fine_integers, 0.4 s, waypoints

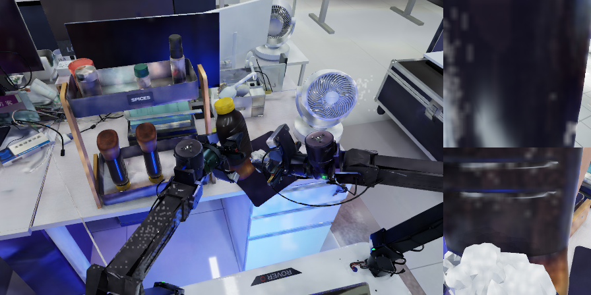R 245 -2 280, 69 64 -35, 68 -73 1, 44. L 303 66 335, 66 -75 1, 71 62 -33, 56. Camera -286 236 867, 71 -17 -69, -24 -97 0
24503,-180,28012,-21243,-8427,-14867,4396,30330,6596,33503,4186,15847,-9223,5590

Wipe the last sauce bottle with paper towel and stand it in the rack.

25709,960,27197,-21065,-8403,-15018,0,30973,7081,32883,3768,16116,-9031,1569
